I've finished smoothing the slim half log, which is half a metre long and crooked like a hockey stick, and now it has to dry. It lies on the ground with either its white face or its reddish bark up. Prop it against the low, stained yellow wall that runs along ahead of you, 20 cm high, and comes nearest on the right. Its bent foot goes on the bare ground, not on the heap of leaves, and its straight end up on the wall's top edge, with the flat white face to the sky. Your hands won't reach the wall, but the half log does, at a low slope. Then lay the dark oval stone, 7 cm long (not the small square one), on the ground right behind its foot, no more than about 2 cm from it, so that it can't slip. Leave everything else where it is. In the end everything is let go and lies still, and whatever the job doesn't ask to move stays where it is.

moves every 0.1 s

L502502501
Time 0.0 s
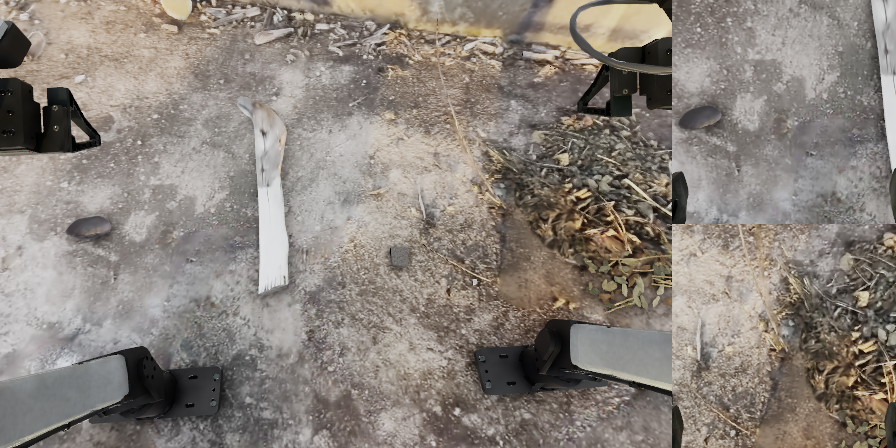C563 R589575331496587548600501506098 L414579318499590544600498506098

L504504502
L511512507499499500500
L518518512498499500500
L523522518499498500500
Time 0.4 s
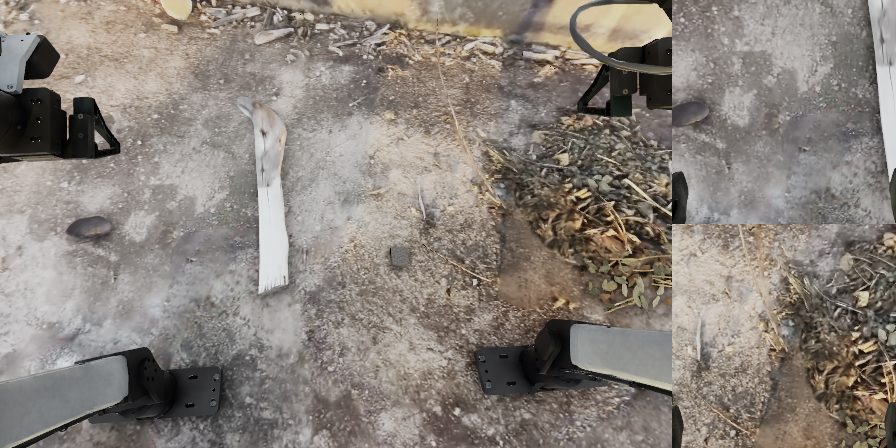C563 R589575331496587548600501506098 L419584319501592540600497504098

L524524521500496501500
L522525523500495501500
L522526525500494501500
L522526526500493501500
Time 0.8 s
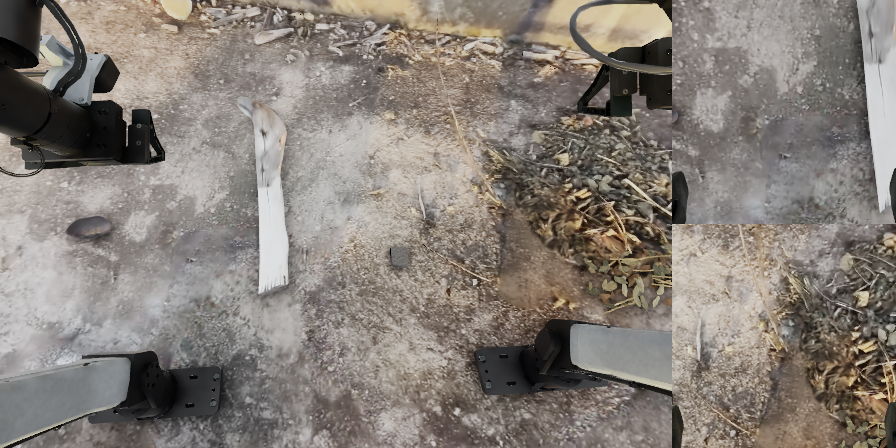C563 R589575331496587548600501506098 L428593324500593536600498504098

L523527526500493501500
L515518520501494500500
L515518520501494500500
L518520521501494500500
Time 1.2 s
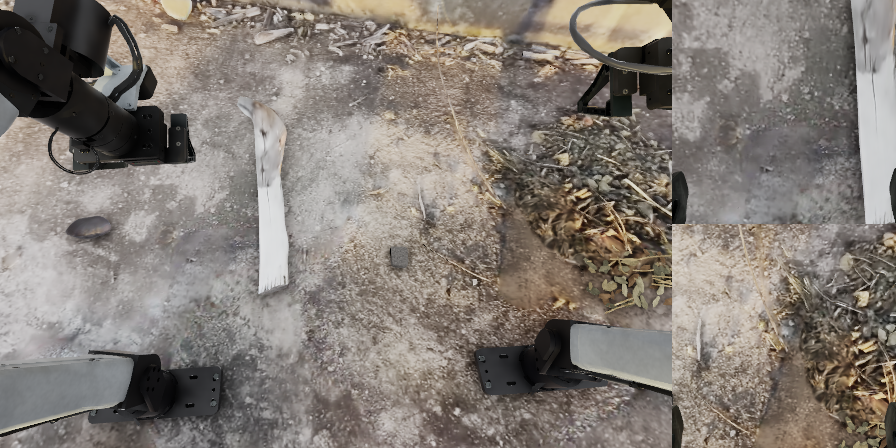C563 R589575331496587548600501506098 L435600329499594534600498508098

L525527523499496501500
L518522518499496501500
L516521518500496501500
L518521519500495501500
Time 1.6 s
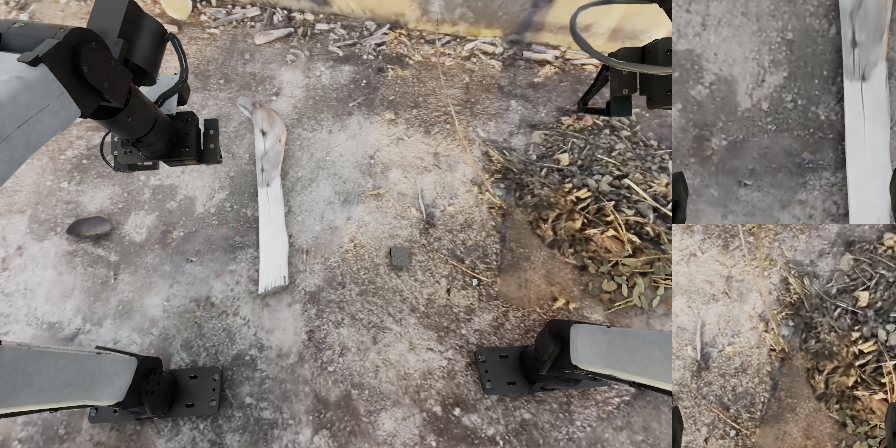C563 R589575331496587548600501506098 L442608333498595531600499509098

L525527521499496501500
L519523517499497501500
L518522518500496500500
L519521519500495500500
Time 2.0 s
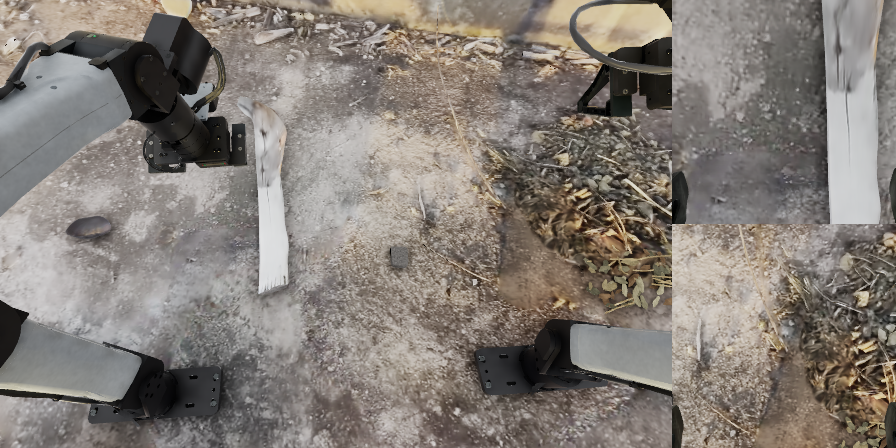C563 R589575331496587548600501506098 L448616337498596528599499510098

L526527521499496501500
L520521517499497501500
L519515519501497500500
L517509520503496500500
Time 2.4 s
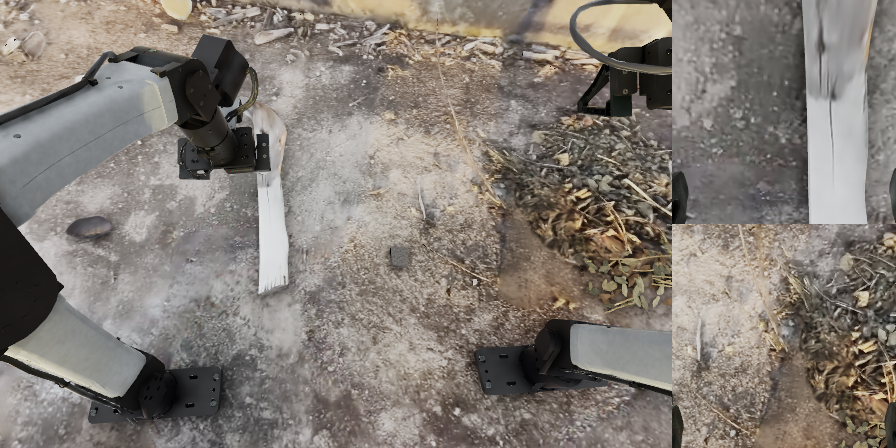C563 R589575331496587548600501506098 L455625340497597523599500512098

L519511522503497500500
L519514518501497500500
L511508513
L509504512502497500500
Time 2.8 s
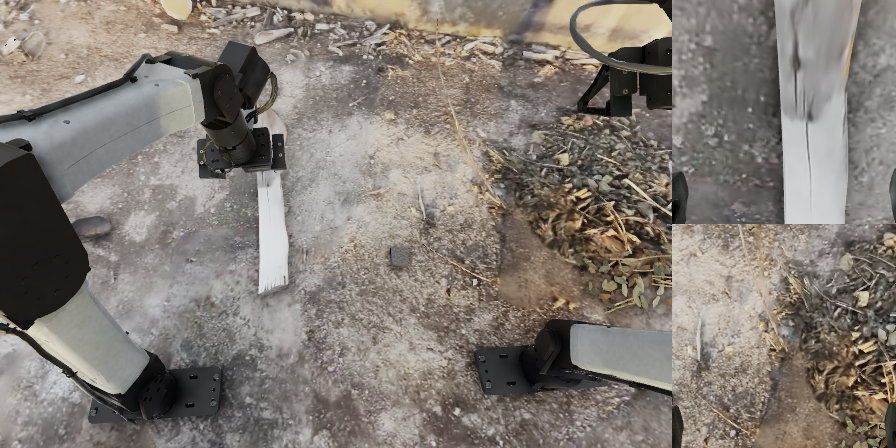C563 R589575331496587548600501506098 L460630344497598522599500513098

L508502512
L510504512502499501500
L509506511
L507505509
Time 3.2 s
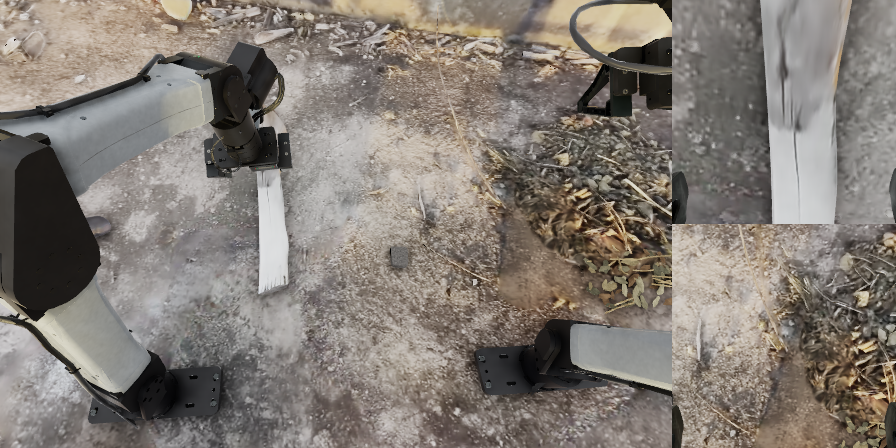C563 R589575331496587548600501506098 L462631346497598522599500514098

L506503509501499501500
L506503510
L506502509
L505502507
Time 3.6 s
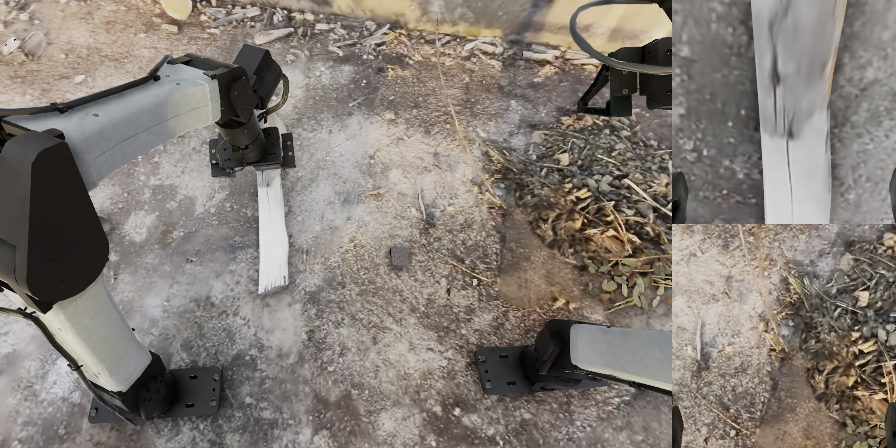C563 R589575331496587548600501506098 L463633347497598522599500514098

L505502506
L504500506
L503500506
L502500506
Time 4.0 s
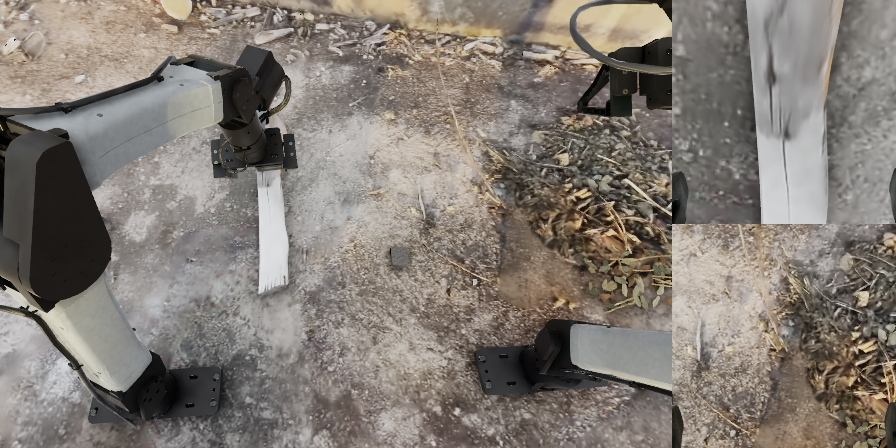C563 R589575331496587548600501506098 L464633347497598522599500514098

L502500506
L502499506
L502499506
L501500504
L500500502
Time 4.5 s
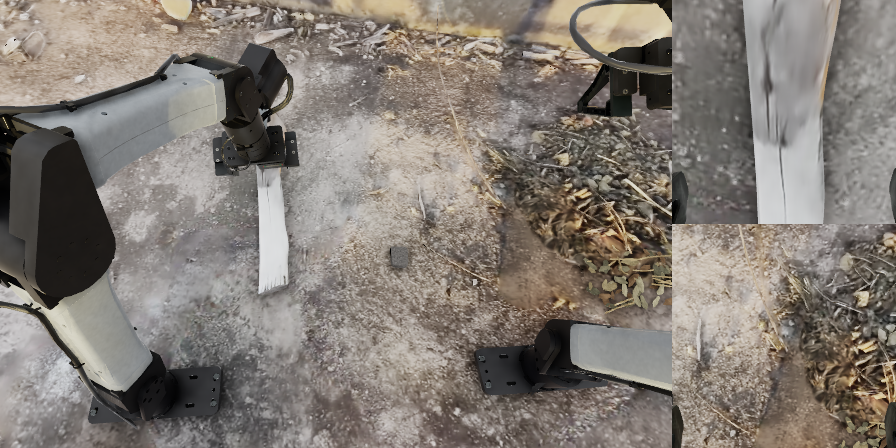C563 R589575331496587548600501506098 L464633348497597523599500514098

hold
hold
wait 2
L501502501
L501505501
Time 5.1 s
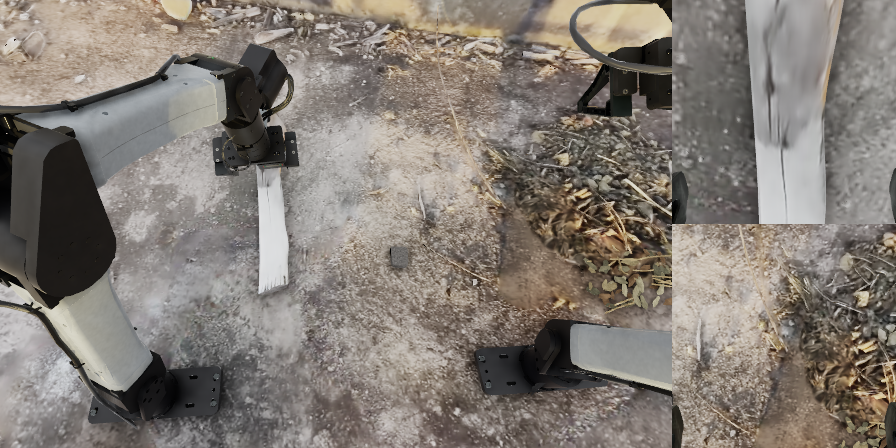C563 R589575331496587548600501506098 L464633348496597523599501515098

L502513503
L502521503
L501530503
L500534501
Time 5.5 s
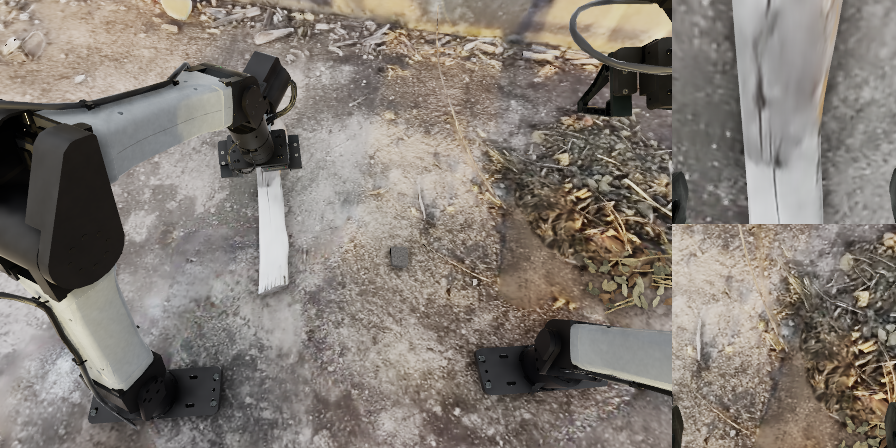C563 R589575331496587548600501506098 L465638350496597524599500515098

L499533501
L499522501
L499517501
L498515500
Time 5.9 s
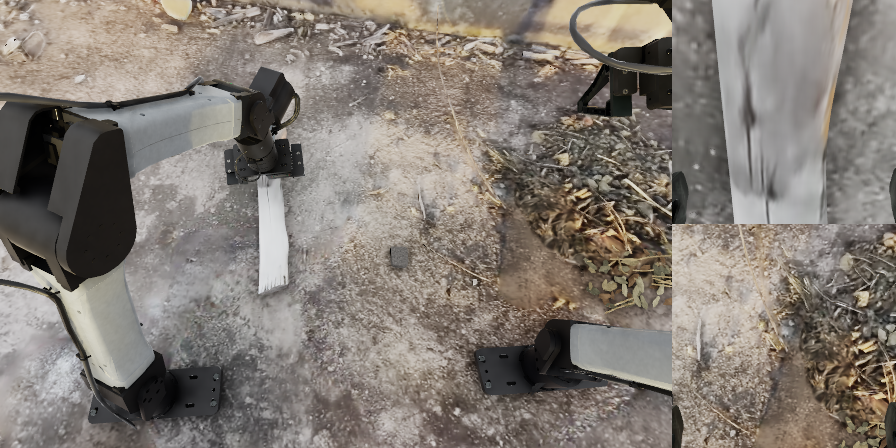C563 R589575331496587548600501506098 L466644351496597524599500515098

L497517499
L496519497
L496517497
L496515497
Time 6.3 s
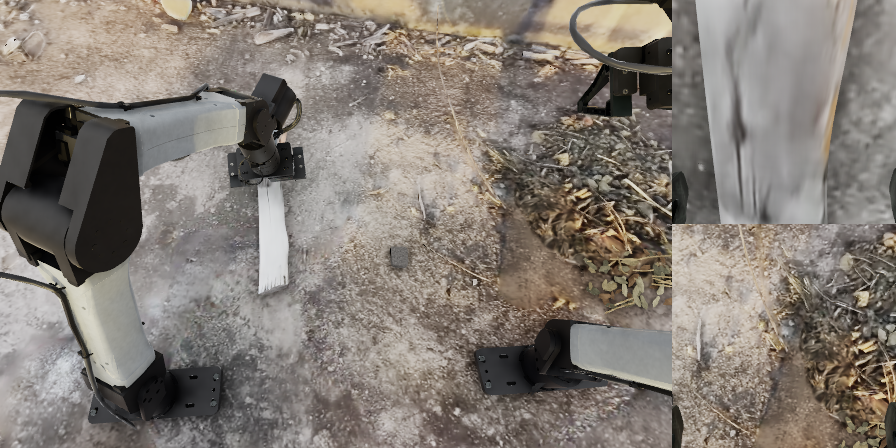C563 R589575331496587548600501506098 L466648352496597524599500515098

L496515496
L495513495
L495512495
L495511495
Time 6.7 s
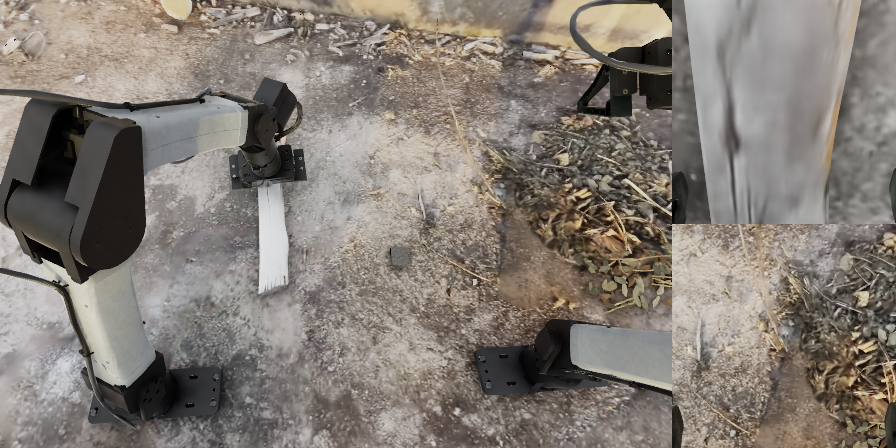C563 R589575331496587548600501506098 L466650353497597525599500515098

L495509495
L495508494497499501500
L494508494497499501500
L494508494497499501500
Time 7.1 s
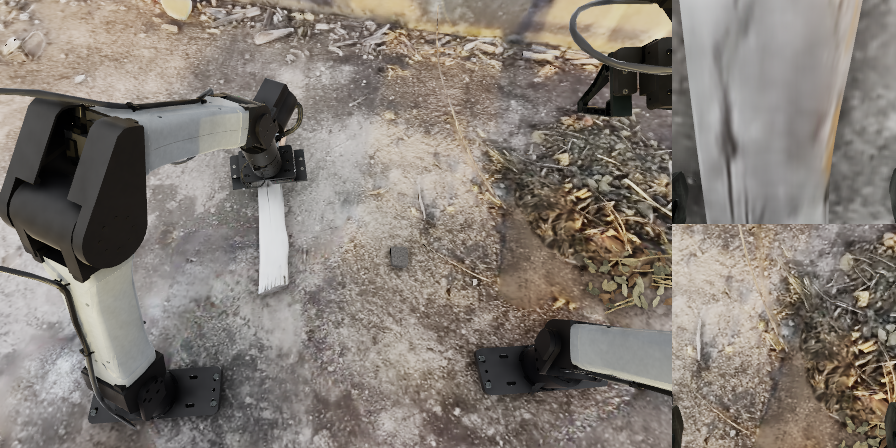C563 R589575331496587548600501506098 L466650353497597525599500515098

L494507494
L496506494
L497504495
L498502497
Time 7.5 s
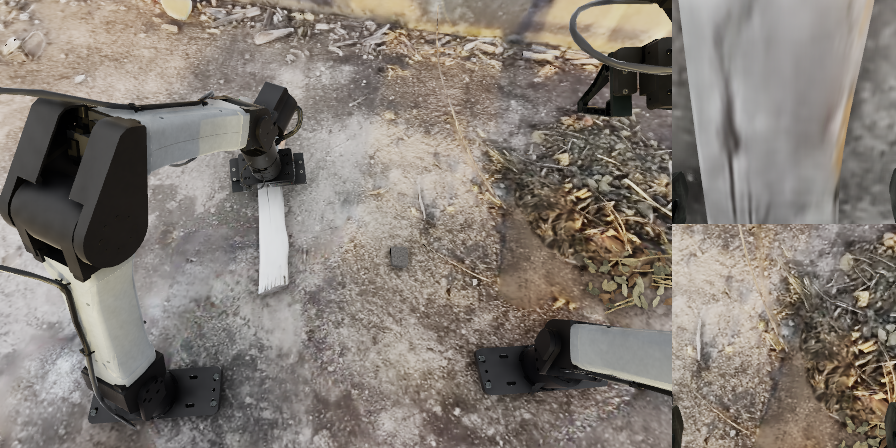C563 R589575331496587548600501506098 L466652352496597523599501515098

L499501498
L499501498
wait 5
L500500500500500500460
L500499500500500500460
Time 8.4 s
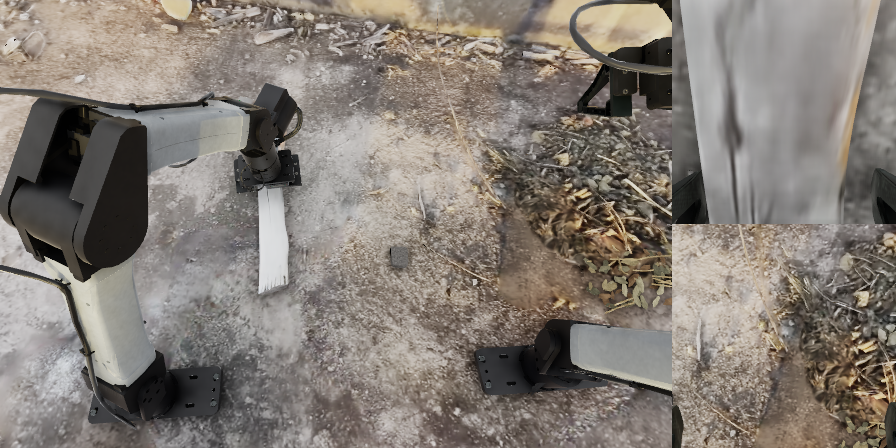C563 R589575331496587548600501506098 L465652351496597523599501515080

L500499500500500500460
L501499500500501499460
L502499501500501499460
L502499501500501499460
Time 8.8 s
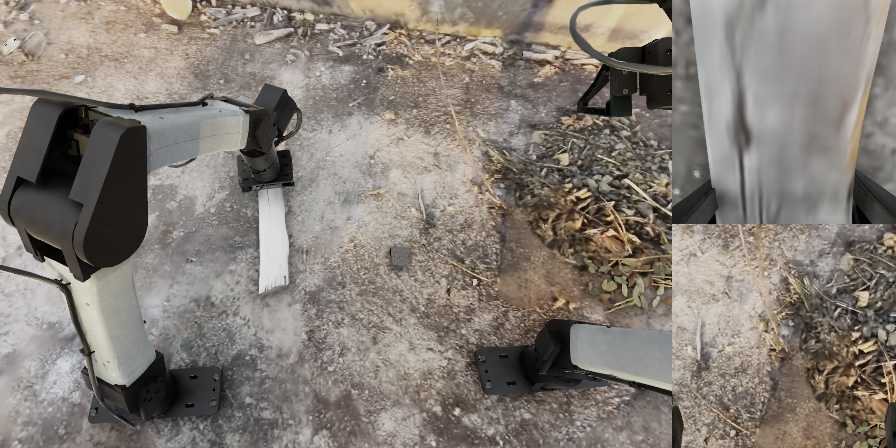C563 R589575331496587548600501506098 L465652351495597522599502515057

L502500501500501499460
L502500501
L502499501
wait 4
L501497501
L501494501
L501484501
L501474501502500499490
L501458501
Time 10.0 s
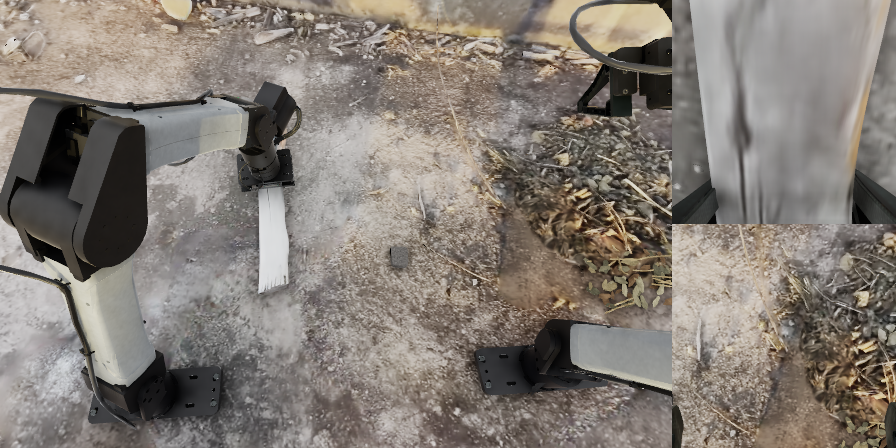C563 R589575331496587548600501506098 L465651351495598521599501515057

L501443502504500500490
L501432503506500501490
L500426506509500501490
L499434507510500500490
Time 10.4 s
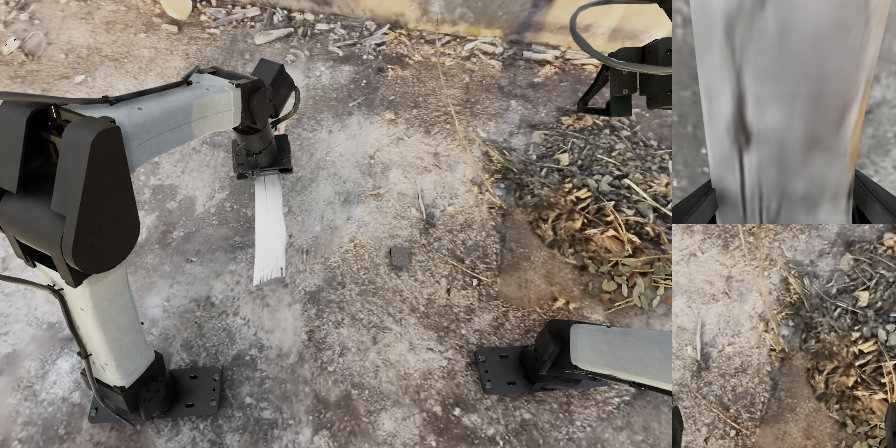C563 R589575331496587548600501506098 L466640351496598519599501515057

L497447505509499501490
L496461503507499502490
L496468503507499502490
L497470505508499502490
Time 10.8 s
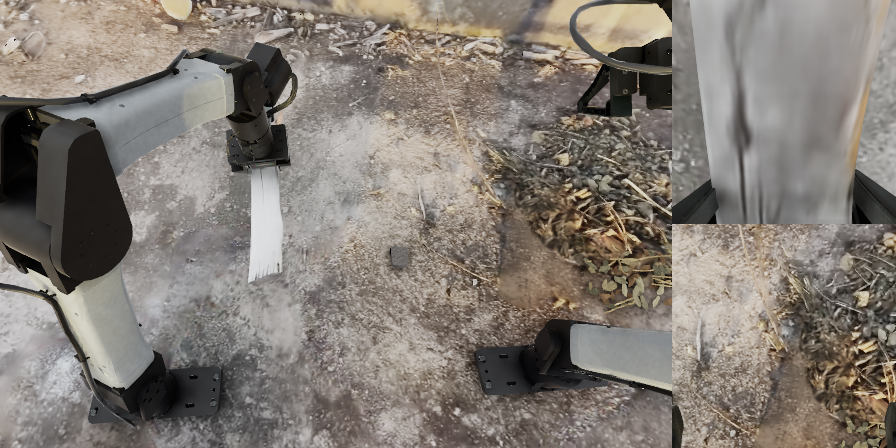C563 R589575331496587548600501506098 L465635350496598519599501515057

L498470508509499501490
L499470510510499501490
L499470511510499500490
L499470511510499500490
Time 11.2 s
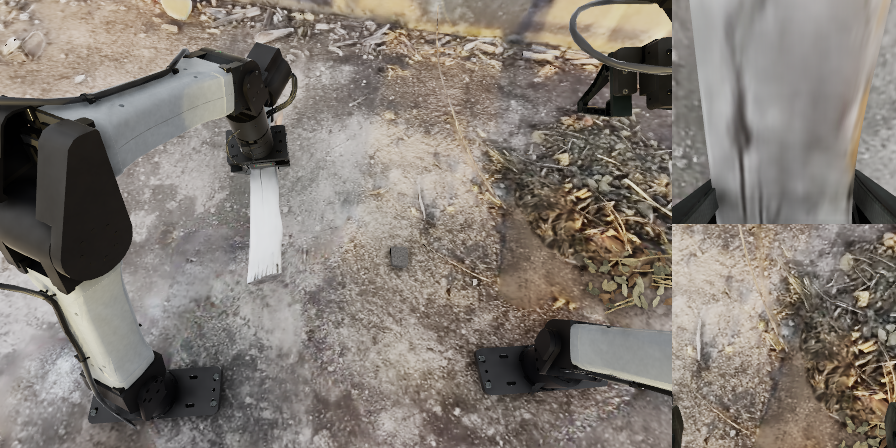C563 R589575331496587548600501506098 L465634349496598518599502515057

L499471510510499500490
L499473510510499501490
L499480507508499501490
L500490505504500501490
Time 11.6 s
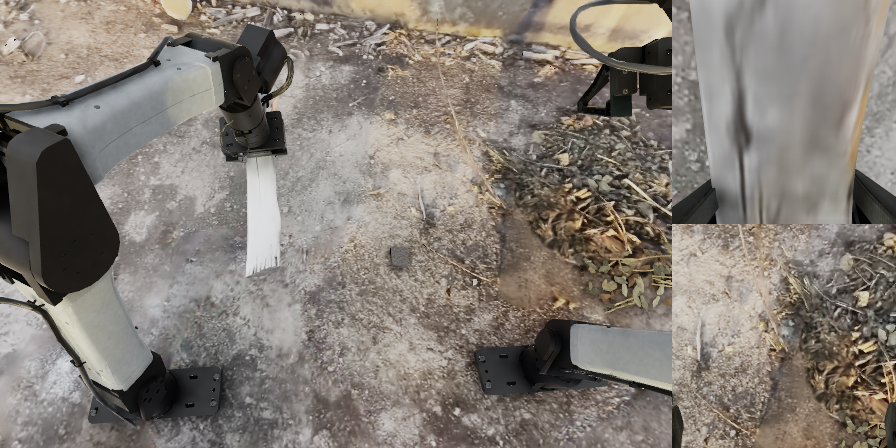C563 R589575331496587548600501506098 L465627351495596526599501515057

L501501502
L501505501
L501505500
L501506500
L501505500
L501505500
L501505500
L501505500
L501505500
L500505500
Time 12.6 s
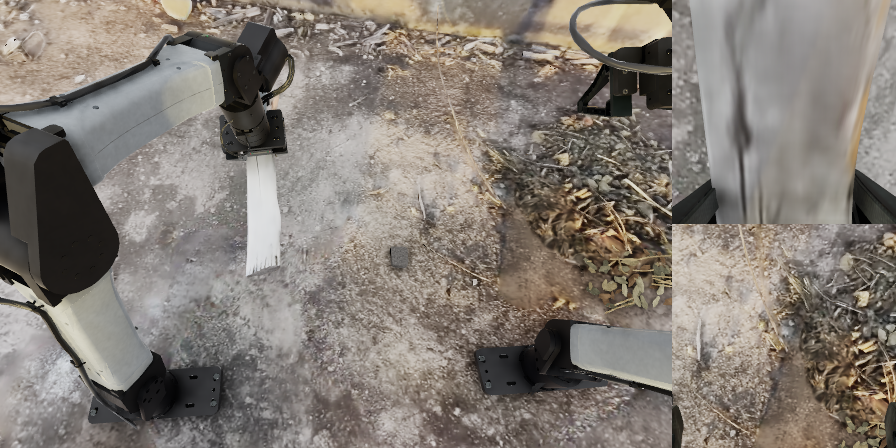C563 R589575331496587548600501506098 L465627352495596527599501515056

L500503500
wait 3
L500501500500501500490
L500502500500502500490
L500503500500507500490
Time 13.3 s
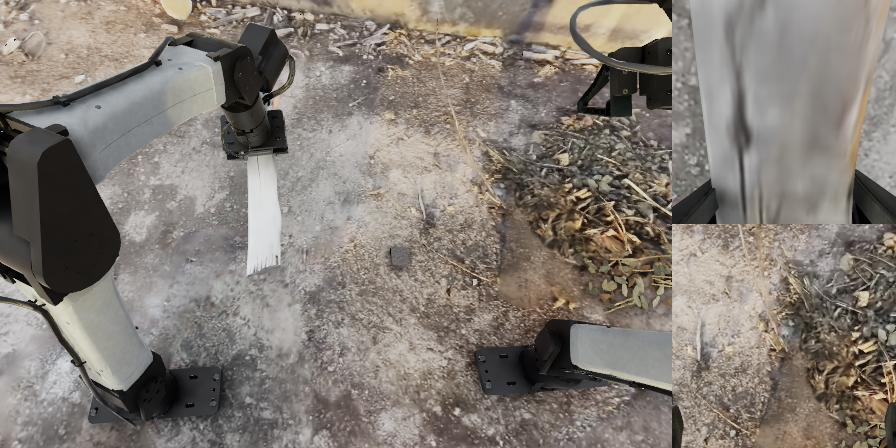C563 R589575331496587548600501506098 L465627352495596527599501514056

L500504499499511500490
L500505498499518500490
L501505499499522500490
L501504500499526499490
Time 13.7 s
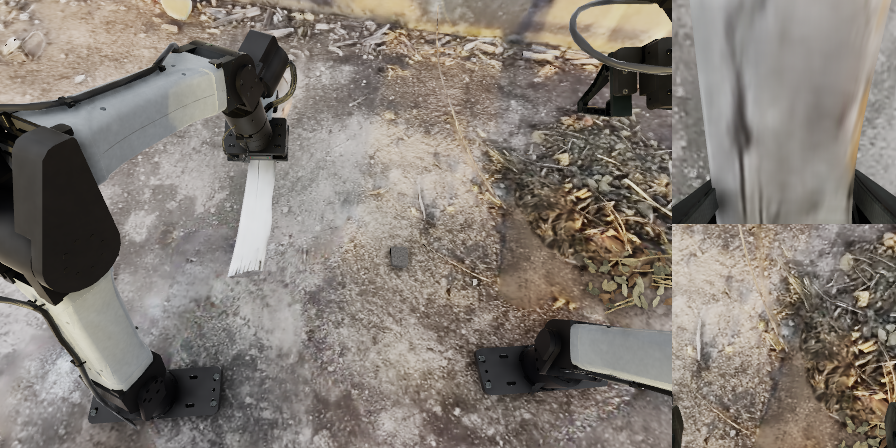C563 R589575331496587548600501506098 L466629351497597526600502501057

L500501501500528499490
L500501502500529498490
L501501501500530498490
L502500500500530498490
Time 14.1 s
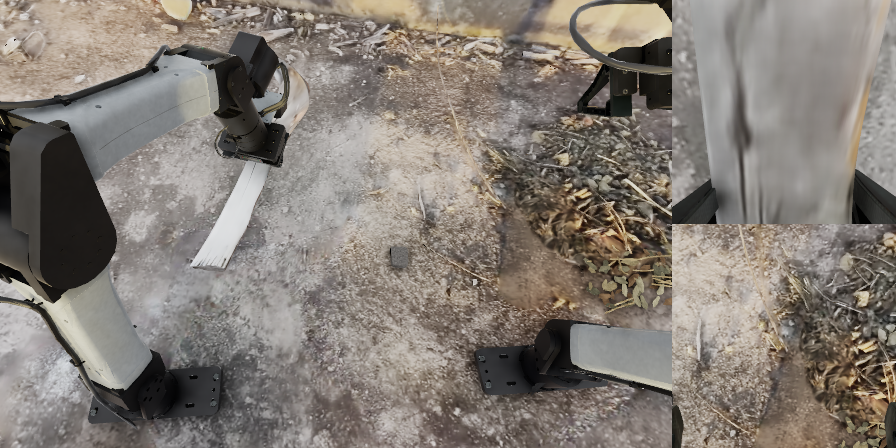C563 R589575331496587548600501506098 L465631352505597524596502472057

L502501500500531498490
L503503499500531498490
L503505499499531498490
L503507498498531498490
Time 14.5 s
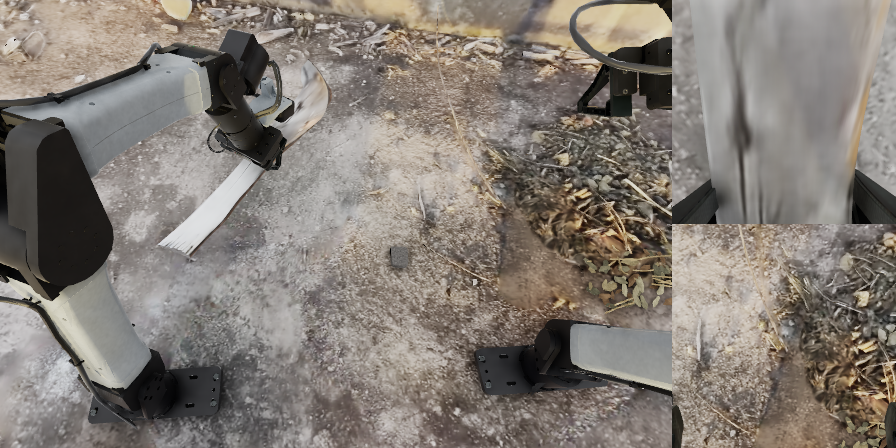C563 R589575331496587548600501506098 L465632352510597522584503446057

L504508498498531498490
L504506499498531497490
L505503499498531497490
L505500500498531496490
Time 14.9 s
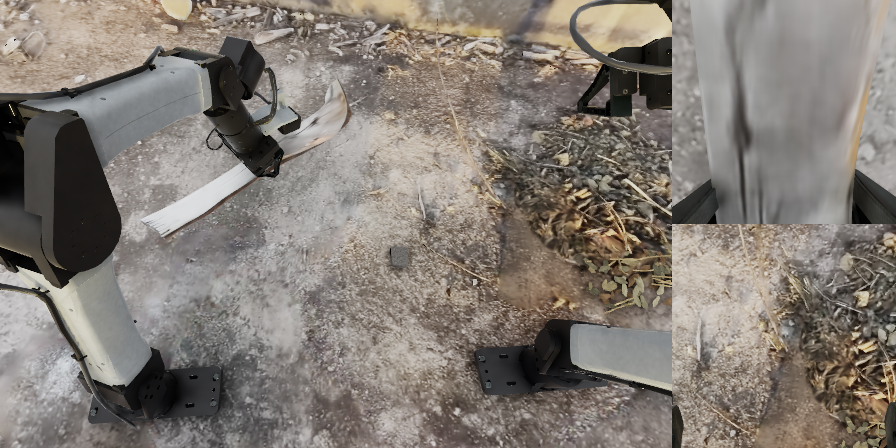C563 R589575331496587548600501506098 L465636352514598516565503424057

L505499499498531496490
L505499497498531496490
L505500495497531496490
L505501494496531495490
